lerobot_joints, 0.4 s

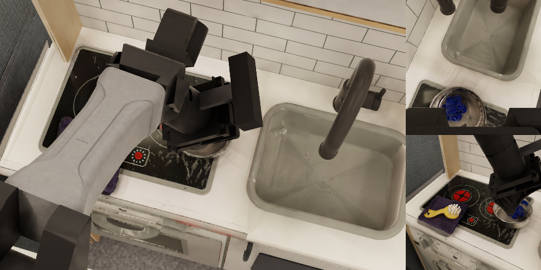R joints -6 105 75 -46 25 61, 364 -77 131, 18 -45 -88, -94 -34 -2, 23. Camera 84 -164 916, 34 10 -93, 27 -96 0
{"j1.pos": -6.1, "j2.pos": 104.5, "j3.pos": 75.5, "j4.pos": -46.4, "j5.pos": 25.3, "j6.pos": 60.9, "grip.pos": 31}

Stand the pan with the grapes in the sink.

{"j1.pos": -7.4, "j2.pos": 104.4, "j3.pos": 77.1, "j4.pos": -52.5, "j5.pos": 23.3, "j6.pos": 66.9, "grip.pos": 38}
